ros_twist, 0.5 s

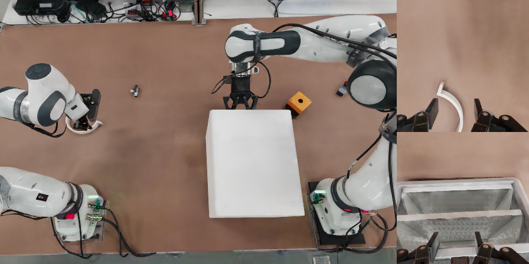R 302 -154 150, -78 -2 -63, 2 -100 1, 50. L 312 479 132, -1 0 -100, -100 4 1, 50. Camera -95 12 1038, 36 1 -93, -2 -100 -2

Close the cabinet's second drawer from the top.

right_twist: {linear: {x: -0.018, y: 0.000, z: -0.002}, angular: {x: 0.00, y: 0.01, z: 0.00}}
right_gripper: {position: 0.050}
left_twist: {linear: {x: -0.006, y: 0.139, z: -0.038}, angular: {x: 0.02, y: 0.00, z: -0.36}}
left_gripper: {position: 0.050}
